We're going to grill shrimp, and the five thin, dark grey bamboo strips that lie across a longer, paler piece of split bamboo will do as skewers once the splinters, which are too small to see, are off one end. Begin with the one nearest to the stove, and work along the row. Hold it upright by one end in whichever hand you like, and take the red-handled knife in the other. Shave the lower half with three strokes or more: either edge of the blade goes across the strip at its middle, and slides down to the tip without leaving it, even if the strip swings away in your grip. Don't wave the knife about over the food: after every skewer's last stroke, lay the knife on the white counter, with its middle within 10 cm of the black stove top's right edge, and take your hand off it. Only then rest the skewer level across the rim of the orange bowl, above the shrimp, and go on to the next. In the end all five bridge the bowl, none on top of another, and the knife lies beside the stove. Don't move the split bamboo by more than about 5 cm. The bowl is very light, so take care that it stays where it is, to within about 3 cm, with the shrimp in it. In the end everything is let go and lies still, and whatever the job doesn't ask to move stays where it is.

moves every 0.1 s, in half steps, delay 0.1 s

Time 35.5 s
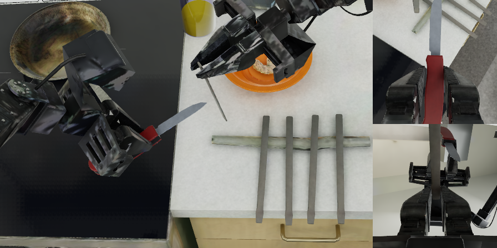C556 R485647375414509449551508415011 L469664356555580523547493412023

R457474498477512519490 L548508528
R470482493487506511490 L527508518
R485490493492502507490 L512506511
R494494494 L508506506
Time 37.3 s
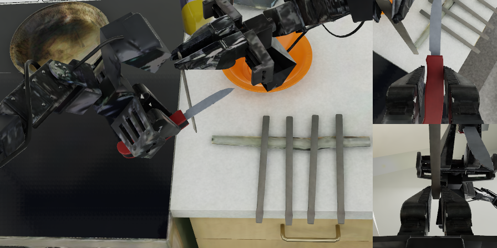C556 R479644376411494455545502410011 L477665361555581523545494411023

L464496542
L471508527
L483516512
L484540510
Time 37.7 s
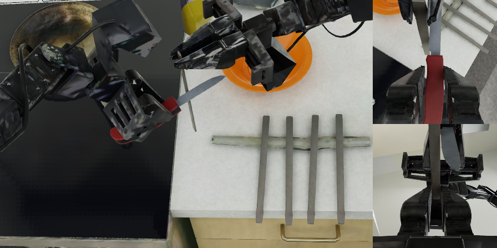C556 R479644376411494456544502410011 L475665367555581522545493411023

L482560510
L481572511
L481576511
L483574512
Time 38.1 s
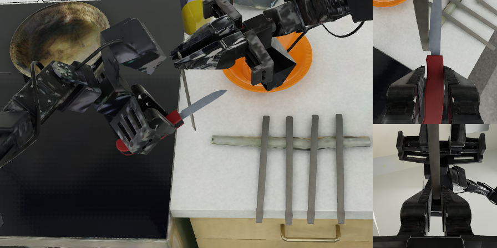C556 R479644376411494456544502410011 L474676367555581521545493411023

L482576510
L482572510
L484568510
L483564512
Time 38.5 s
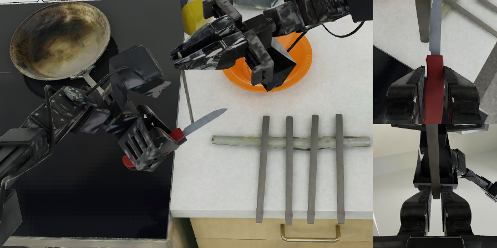C556 R479644376411494456544502410011 L474690368555581522545493411023

L485558512
L498536482
L509516452
L508456455
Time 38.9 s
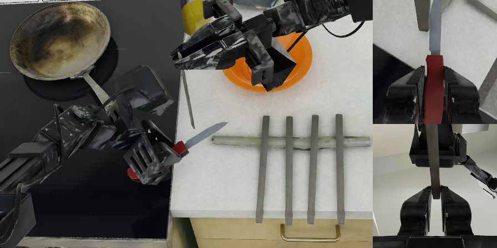C556 R479644376411494456544502410011 L473700367555581522546493411023

L510392475
L508340497
L502324499
L496340506
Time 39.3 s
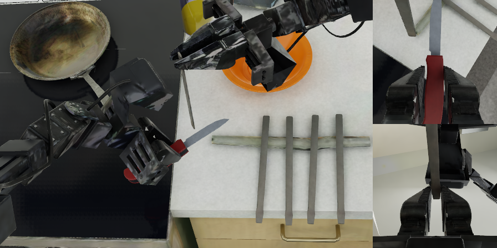C556 R479644376411494455544502410011 L474685363554581523548493412023

L493362509
L489410523
L483446536
L485480529
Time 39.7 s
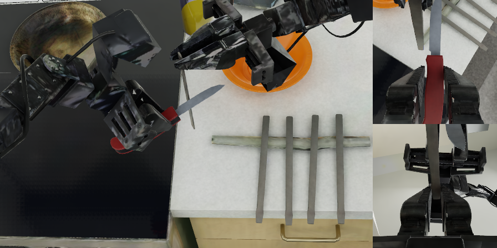C556 R479644376411494455544502410011 L474666366555581522546493411023

L484506516
L483536512
L481558513
L479570514
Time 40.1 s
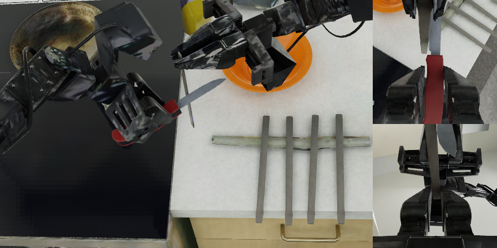C556 R479644376411494456544502410011 L474669368555581521545493411023

L479574514
L479576514
L481576513
L481572513
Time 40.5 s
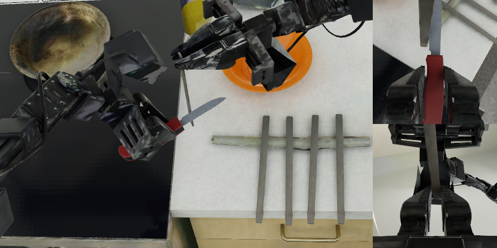C556 R480644376411494456544502410011 L473685369555581522545493411023

L483568512
L485564512
L485560512
L500534477
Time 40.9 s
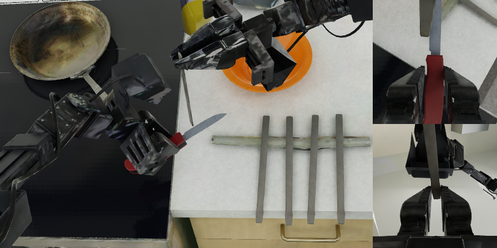C556 R480644376411494456544502410011 L473696370555581522545493411023

L513514440
L511454445
L514388472
L509340495
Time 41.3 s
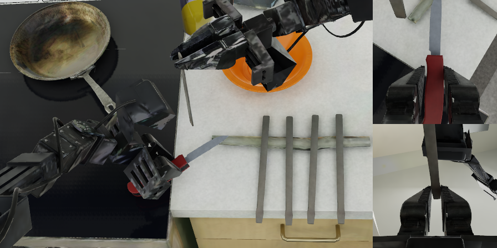C556 R480644376411494456544502410011 L474698363554581522547492412023

L502326499
L495342504
L493362509
L488412525
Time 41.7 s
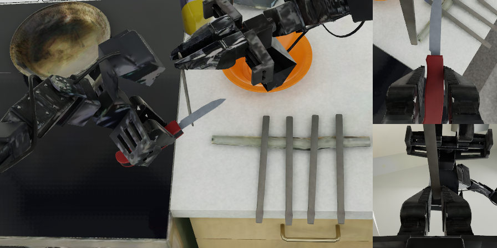C556 R480644376411494456544502410011 L474674364554581522547492412023

L482444540506502500490
L481480532
L483508517
L481540511
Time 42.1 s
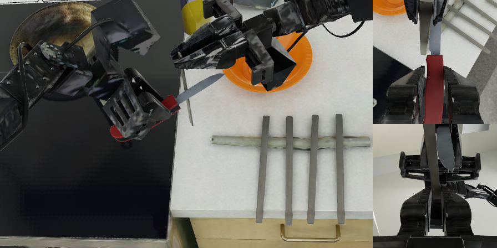C556 R479644376411494456544502410011 L474666368555580522545494411023

L479558514
L479570514
L480574515
L482574515
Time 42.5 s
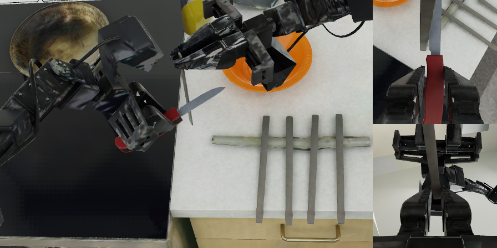C556 R480644376411494456544502410011 L474678369555581522545493411023

L482574515
L481570513
L481568513
L483564512
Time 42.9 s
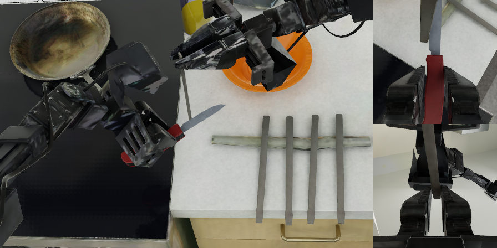C556 R479644376411494456544502410012 L473692371555581522545493411023

L483560512
L501536472
L518514435
L516452442
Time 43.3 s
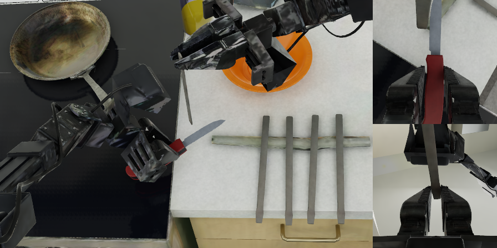C556 R479644376411494456544502410012 L472701368555581522546493412023

L517388471
L508340493
L500324500
L497340499
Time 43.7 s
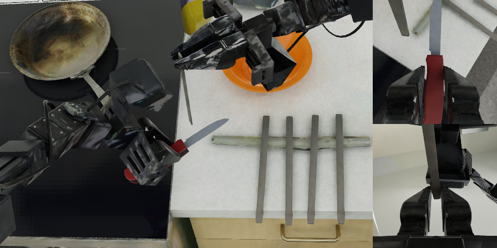C556 R479644376411494456544502410012 L474685363555580523548493412023

L498364494
L501412496
L501448497
L503472501
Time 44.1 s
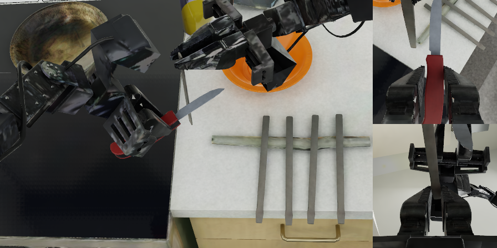C556 R479644376411494456544502410012 L474668363555581522547492412023

L503476503
L503476503
L501476502
L501478504
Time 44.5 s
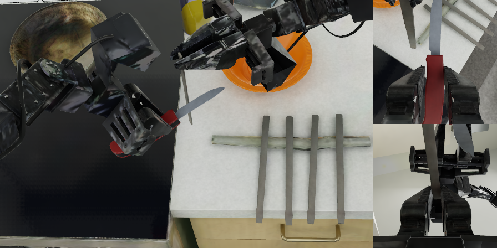C556 R479644376411494456544502410012 L474667363555581522547493412023

L501488502
hold
hold
hold
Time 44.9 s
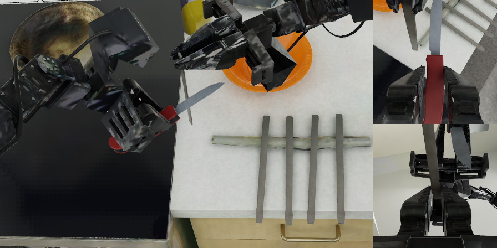C556 R479644376411494456544502410012 L474665363555580523546494412023

L494498513
L490496525
L485502531
L479518531
L481534517494498502490
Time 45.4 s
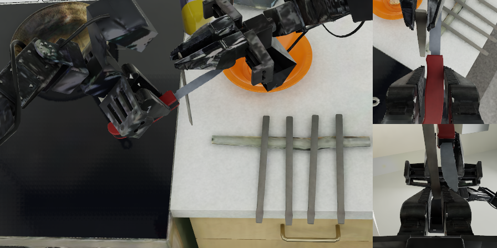C556 R479644376411494456544502410012 L475661367555580524545496411023

L480546509494496502490
L476566510496494501490
L477586512496496499490
L476598515
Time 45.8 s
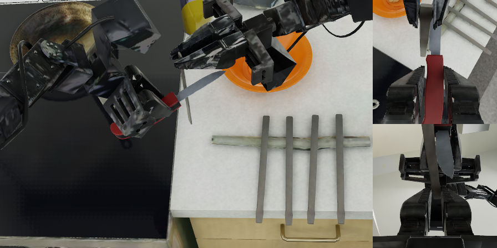C556 R479644376411494456544502410012 L475666368555580523544495410023

L473602514496494499490
L473600514498494501490
L471600514498494501490
L471596514498494501490
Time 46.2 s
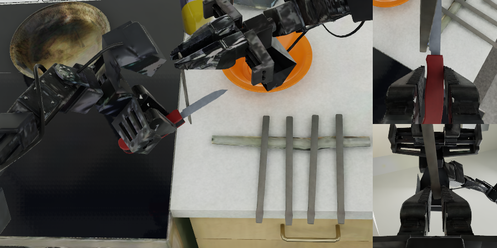C556 R480644376411494456544503410012 L474680370556580522544494410023

L471594514498494501490
L472590512498494501490
L472586510498494501490
L475568500498494501490
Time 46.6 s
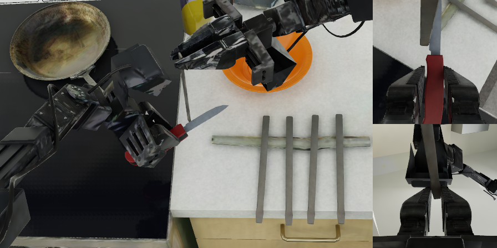C556 R480644376411494456544502410012 L474694372555580522544495410023

L478552491498494501490
R511498509505498496490 L483536489
R527498516508496493490 L488534485494498500490
R541500532521492482490 L491532486492492501490
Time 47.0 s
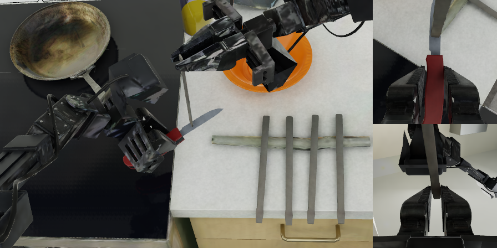C556 R480644375411495454546501411012 L472696373555580525546497411023

R553504549534488471490 L495530487490484501490
R544516553544486463490 L500528489489468504490
R532528550549484458490 L510522492487456506490
R516540541550482455490 L518512498488450508490
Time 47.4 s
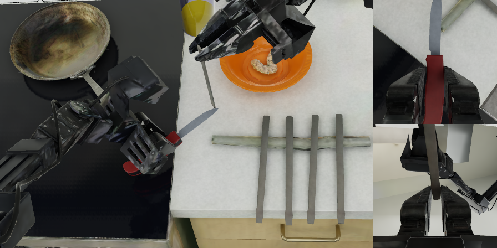C556 R486647381417519447555508417011 L471699373550581529558493419023

R507544538553480456490 L524504502490448508490
R502550535553478456490 L521506505491448510490
R500554536553478456490 L515508506491448511490
R502564537550478455490 L513514508492448513490
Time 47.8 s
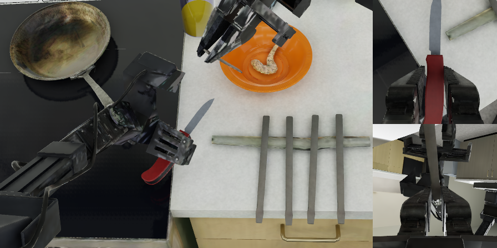C556 R488656385435555448568514428011 L476700374535586537584489446023

R505572539550478455490 L515516512494450513490
R506582542550478455490 L515530512494454515490
R509594544548480456490 L514552504492458513490
R512602547548480456490 L508560499494470513490
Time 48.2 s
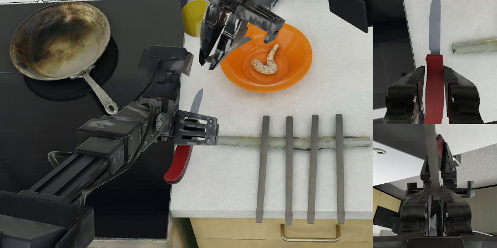C556 R488667390460583461581512443011 L480701377517589542598490480023

R515606550547478454490 L503560497493480511490
R516612552546478456490 L499552496494490508490
R518616551545480459490 L494544496496496506490
R514596542534484471490 L495536493
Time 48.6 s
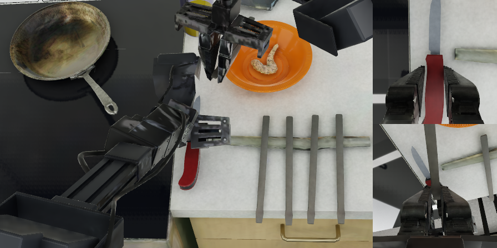C556 R490685396488598482590503456011 L481707378508590542600494494023

R509572533523488481490 L497530492
R507540525514494491490 L497528492
R505520520509498495490 L498522494
R505512513 L498522494
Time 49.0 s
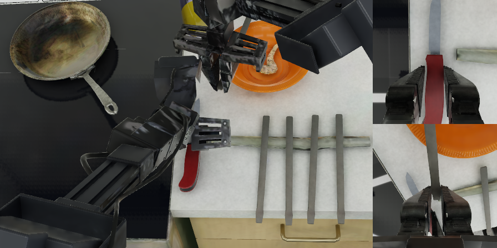C556 R491695399500600493592498461011 L481708378508591542600494494023

R501510510 L497522492
R501510508 L497524491
R501510508 L497516492
R500508506 L501508497
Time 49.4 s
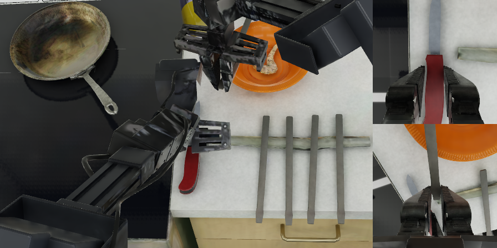C556 R492696400500600495592498461011 L481710378507591541600495494023

R499504504 L501504497
L501504497
hold
hold
L499504498
hold
L501504497
L499504498
hold
hold
L499504498
L499504498
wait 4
L499502496500500500519
L499502496500500500519
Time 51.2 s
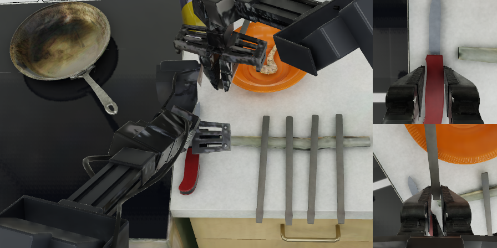C556 R492697400500600496592498462011 L481711378507591541600495493024

L499502496500500500515
hold
L497496499
L498498501
